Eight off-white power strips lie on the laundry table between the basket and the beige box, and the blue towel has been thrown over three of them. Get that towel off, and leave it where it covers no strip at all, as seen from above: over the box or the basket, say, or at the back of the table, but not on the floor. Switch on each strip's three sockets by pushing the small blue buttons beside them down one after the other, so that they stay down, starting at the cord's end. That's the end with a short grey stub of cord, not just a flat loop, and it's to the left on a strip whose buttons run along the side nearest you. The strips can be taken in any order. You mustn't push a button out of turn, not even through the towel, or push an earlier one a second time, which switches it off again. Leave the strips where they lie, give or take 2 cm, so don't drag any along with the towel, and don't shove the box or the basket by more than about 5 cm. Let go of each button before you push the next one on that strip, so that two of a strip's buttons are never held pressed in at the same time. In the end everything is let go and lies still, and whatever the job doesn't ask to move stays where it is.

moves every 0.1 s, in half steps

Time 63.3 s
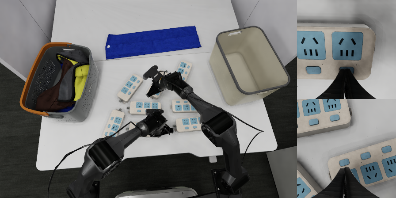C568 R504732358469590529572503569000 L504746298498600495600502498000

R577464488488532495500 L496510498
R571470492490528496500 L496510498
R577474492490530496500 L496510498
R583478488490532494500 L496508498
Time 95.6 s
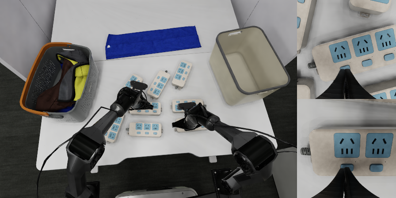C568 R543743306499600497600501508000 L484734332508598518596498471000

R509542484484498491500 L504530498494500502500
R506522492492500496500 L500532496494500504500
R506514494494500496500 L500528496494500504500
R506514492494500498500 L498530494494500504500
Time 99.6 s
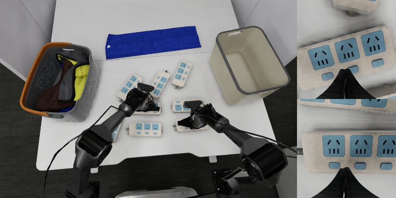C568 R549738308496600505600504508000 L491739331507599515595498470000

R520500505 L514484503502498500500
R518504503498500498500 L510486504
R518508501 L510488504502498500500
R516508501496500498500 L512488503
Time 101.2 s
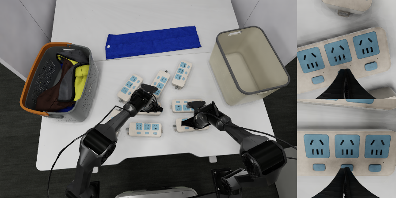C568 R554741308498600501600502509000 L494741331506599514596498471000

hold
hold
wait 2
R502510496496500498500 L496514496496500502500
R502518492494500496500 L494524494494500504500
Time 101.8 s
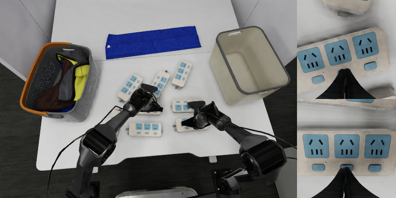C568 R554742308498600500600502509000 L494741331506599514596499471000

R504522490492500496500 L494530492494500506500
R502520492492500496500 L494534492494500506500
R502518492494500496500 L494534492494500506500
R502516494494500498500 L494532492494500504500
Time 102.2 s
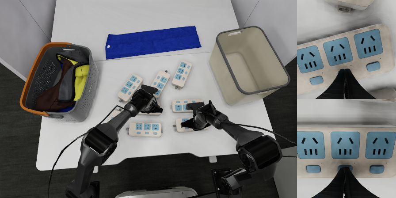C568 R554745307500600496600500509000 L494744330504599511596500471000

R502514494 L492530492494500504500
R502516492494500496500 L492532492494500504500
R504516492494500496500 L492530492494500506500
R502512492494500498500 L492526492494500504500
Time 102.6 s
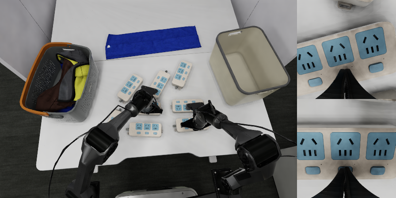C568 R554745307501600495600500509000 L494746330503599510596500471000

R502512492 L492520492494500504500
R502512492 L494520494
R502512492 L494520494
R504512492 L494520494
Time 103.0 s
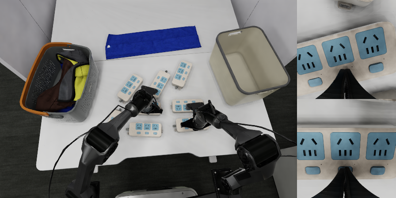C568 R554745307501600495600500509000 L494746330503599510596500471000

R502512492 L494518494
R502512492 L494516496
R502512492 L494514496
R502512492 L494512496
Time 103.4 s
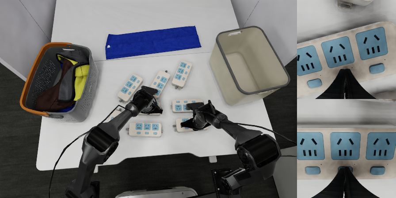C568 R554745307501600495600500509000 L494746330503600510596500471000

R504512492 L494510496
R504512492 L496510496
R502512492 L496510496
R502512492 L496508496
R502512492 L496508496
R504512492 L496508496
R504512492 L498508496
R502512492 L498508496
R502512492 L498508496
R502512492 L498508496
R504512492 L496508496
R504512492 L496508496
R498474508510500504500 L504462506508500494500
R493436524525500511500 L511418515517500489500
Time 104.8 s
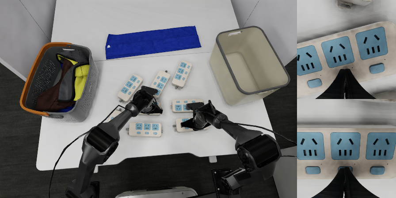C568 R554744307500600497600500509000 L494746329503600509596500471000

R505434524526500509500 L523418513517500489500
R519448521522502507500 L537420516517500487500
R535478512510500502500 L549436514513500489500
R544494506 L556448511510500491500
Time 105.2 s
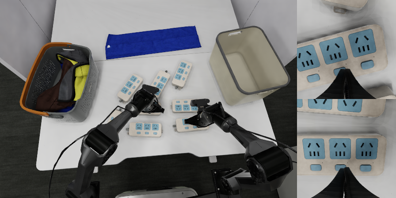C568 R557737310496600506600503508000 L497741330505599512596499471000

R540500504502498498500 L554456509510500493500
R524500501 L538464508508500494500
R514504499500500498500 L528472507506500494500
R512506499 L522474509506500494500
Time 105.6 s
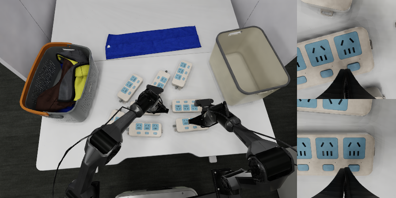C568 R561738310497600505600503508000 L501742329504599511596499471000

R512510499498498498500 L521476511506500496500
R514512497496498496500 L524476509506500496500
R514514497496498496500 L526474509506500494500
R512516497494498496500 L524474509508500494500
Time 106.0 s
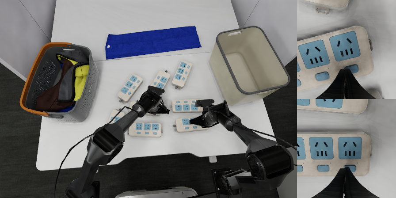C568 R563740310498600503600502508000 L502745329503600509596500471000

R512512497 L521472511508500494500
R508508496 L521466511508500494500
R506504498 L519462513510500493500
R504502498 L517460515510500493500
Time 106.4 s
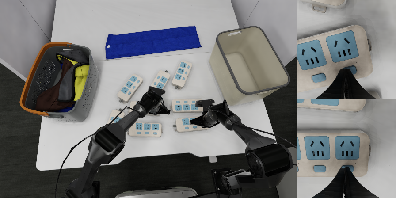C568 R564741310498600502600502508000 L502746328502600508596500471000

R504502498 L517460515510500493500
L515460513510500493500
R504502498 L513464513510500493500
L511470511508500494500
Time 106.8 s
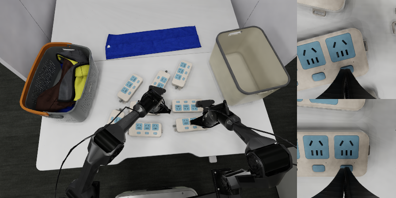C568 R564741309499600501600501509000 L504743329504599511596499471000

L508482506
L504492504
hold
hold
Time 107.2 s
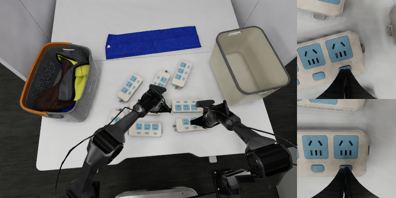C568 R564741309499600502600501509000 L504741330505599512596499471000

hold
hold
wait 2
R500510496496500500500 L498514498496500502500
R502516492492500500500 L496524496494500504500
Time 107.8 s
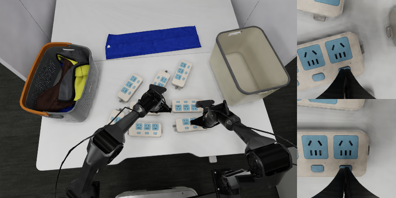C568 R564742309499600501600501509000 L504741330505599513596499471000

R502522490490500498500 L496530496494502506500
R502520490492500498500 L494534496494502506500
R500516492492502500500 L496530496494500506500
R500514492494502500500 L496528496494500504500
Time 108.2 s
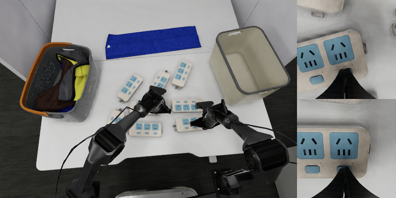C568 R565745308500600497600500509000 L504745329503599511596500471000

R500514494494500500500 L496526496494502504500
R500516492494500500500 L496526496494502504500
R500516492492502500500 L496522498496500504500
R500512492494502500500 L496522496
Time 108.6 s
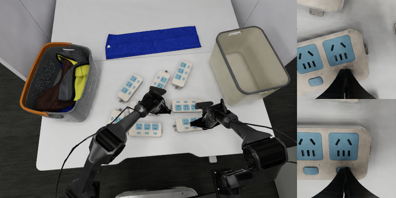C568 R565745308501600496600500510000 L504746329503599510596500471000

R500510492494502500500 L496520496
R500510492494502500500 L496520496496502504500
R500510492494502500500 L496520496496502504500
R500510492494502500500 L496520496
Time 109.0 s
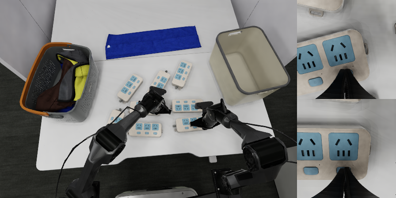C568 R565746308501600495600500510000 L504746329503599510596500471000

R500510494 L496518496
R500510494 L496516498
R500510492 L496512498
R500510492 L496512498
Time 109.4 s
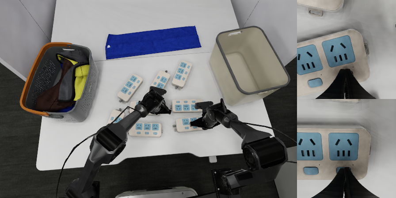C568 R565746308501600495600500510000 L504747329502600509596501471000

R500510492 L498510498
R500510492 L498510498
R500510492 L498510498
R500510494 L498510498
R500510492 L498510498
R500510492 L498510498
R500510494 L498510498
R500510492 L498510498
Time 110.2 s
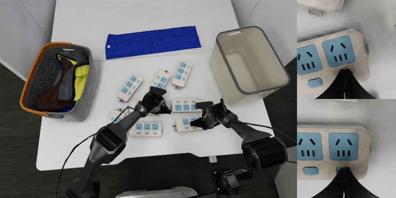C568 R565746308501600495600500510000 L504747329502600509596501471000

R498472510512502503500 L504466506506500494500
R495434526528502507500 L511420515515500487500
R499404520538502508540 L488402497517498489540
R503384510540500506540 L463386482519494489540
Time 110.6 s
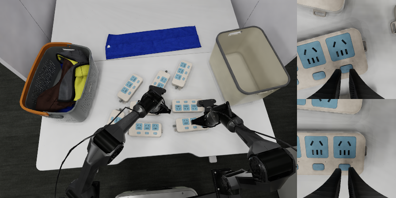C568 R565736310498600509600502510020 L503740328504599512596500471022

R510382497538498504540 L445384471518492491540
R513384487536498502540 L435390469518490493540
R519398475532498502540 L435406469516490493540
R524408469530498502540 L433416471516490493538
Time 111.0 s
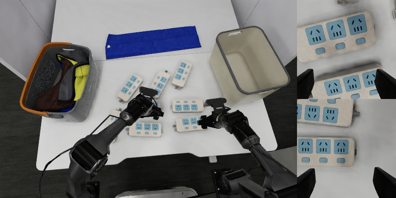C568 R568719309496596528599501511082 L493727321505598518596500473086

R523430471524498501524 L447432477514492493521
R530466465524498501510 L443440473514492493507
R538498460526498501500 L439444469514490493500
R536510464524498501500 L443450473514492493500
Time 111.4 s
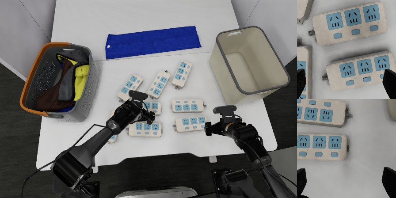C568 R573715302495592539599500511099 L483721315505597523597501477099

R519502483518498501500 L441454471514492493500
R504492498512498503500 L435456469514492493500
R496486506508500502500 L441460471514492495500
R496488506508500502500 L439462469514492495500
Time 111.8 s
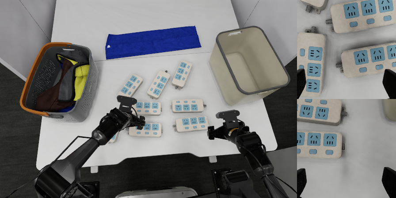C568 R575716300496590543599499512099 L473717309504596527598501480099

R494488504506500502500 L436464465514492493500
R494488504506500504500 L441468469514492493500
R496490504 L438470467514492495500
R496492504 L436472465516492495500
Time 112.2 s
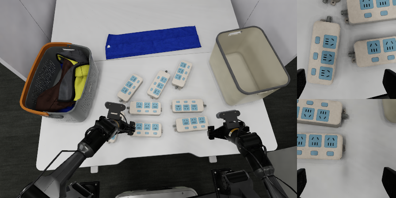C568 R575715301495589544599500512099 L463715303504595531599501484099

R498494502 L441474469514494495500
R498496502 L440476467514494495500
L434478465514494495500
L442480467514494495500
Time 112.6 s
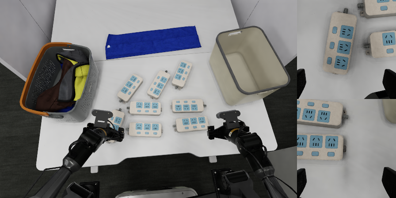C568 R575715301494589545599500512099 L452713297503593536599502487099

L442486465514494495500
L444490465514494493500
L448492465514494493500
L469490478510496493500
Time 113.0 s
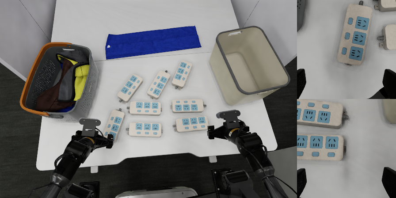C568 R575715301494589545599500512099 L442714291503592539599502490099

L477492485510498495500
L479494487510498495500
L477496485512498495500
L481496487510498495500
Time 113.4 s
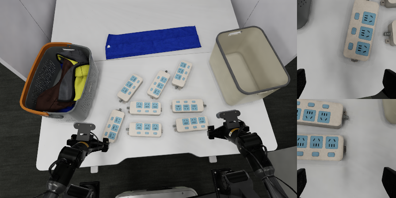C568 R575715301494589545599500512099 L438715288503591541600501491099

L486494491510498495500
L488492493510496495500
L490490496510496495500
L488490495510496495500
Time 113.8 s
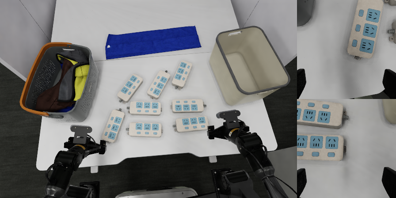C568 R575715301494589545599500512099 L435716286503591542600500492099

L488492495510498497500
L494490498510498497500
L500488500508498496500
L502486502508498496500
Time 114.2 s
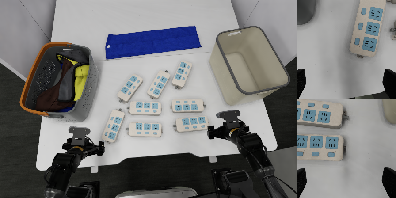C568 R575715301494589545599500512099 L434717285503591542600501492099

L502486504508498496500
L502486504508498496500
L502486504508498496500
L504490502506498496500
L502494502
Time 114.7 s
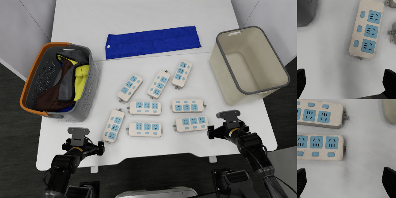C568 R575715301494589545599500512099 L434716285504589545600500492099

hold
hold
hold
hold
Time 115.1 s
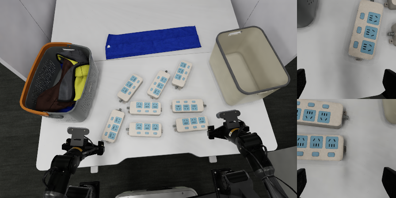C568 R575715301494589545599500512099 L434715285504589545600499493099

hold
hold
hold
hold
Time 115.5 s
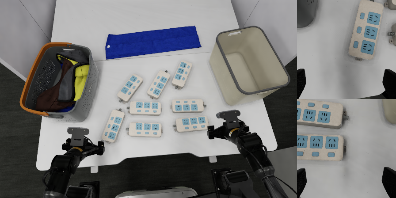C568 R575715301494589545599500512099 L434715285504589545600499493099

hold
hold
hold
hold
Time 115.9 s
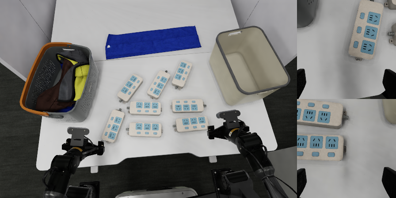C568 R575715301494589545599500512099 L434715285504589545600499493099

hold
hold
hold
hold
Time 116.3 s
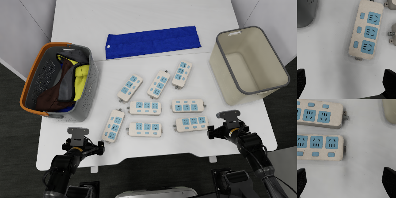C568 R575715301494589545599500512099 L434715285504589545600499493099

done
